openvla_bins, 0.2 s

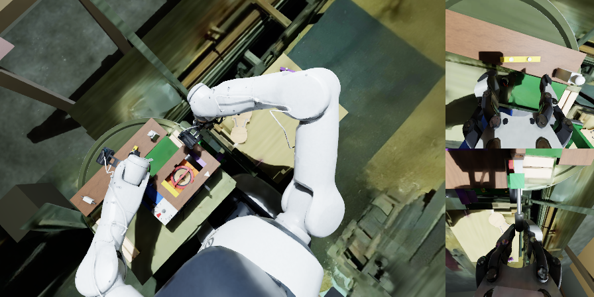R -83 -97 921, -14 20 97, -75 -66 3, 16. L -414 52 999, -43 -12 90, 45 -89 10, 84. Camera 1132, 0 -10 -99

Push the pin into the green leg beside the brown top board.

124 132 128 128 127 130 0 128 128 128 128 128 128 178
